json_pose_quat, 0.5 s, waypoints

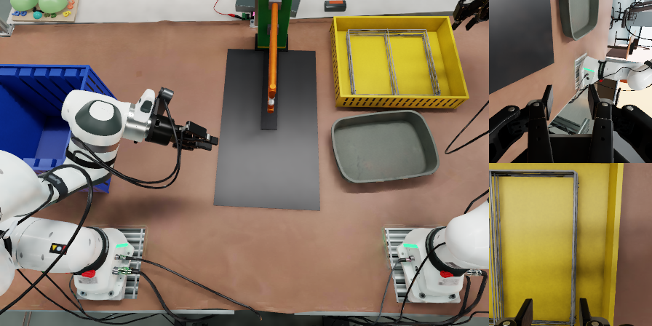R 723 -684 231, -2 5 -100, -2 -100 -5, 45. L 271 149 294, -8 -87 -49, -3 -49 87, 45. Camera -48 32 1041, 33 3 -94, 0 -100 -3
{"right": {"position": [0.723, -0.684, 0.231], "rotation": [0.025, -1.000, 0.011, 0.008], "gripper": 0.045}, "left": {"position": [0.271, 0.149, 0.294], "rotation": [0.503, 0.863, -0.033, -0.029], "gripper": 0.045}}

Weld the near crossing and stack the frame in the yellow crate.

{"right": {"position": [0.726, -0.694, 0.229], "rotation": [0.002, -1.000, 0.015, 0.011]}, "left": {"position": [0.271, 0.150, 0.295], "rotation": [0.506, 0.862, -0.035, -0.028]}}
